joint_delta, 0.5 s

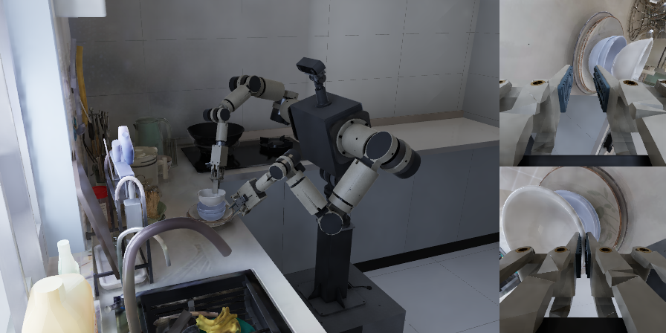R joints 33 109 104 39 3 48 61, 583 -45 121, 23 28 -93, -62 -70 -36, 3. L joints -140 -95 122 -108 -37 95 -77, 572 135 108, 25 -67 -70, 31 -63 71, 24. Base. Camera 1094 1550 832, -36 -87 -34, -92 38 0

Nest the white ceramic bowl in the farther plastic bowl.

R486501496502500484498497 L500500500500500500500501 B500500500
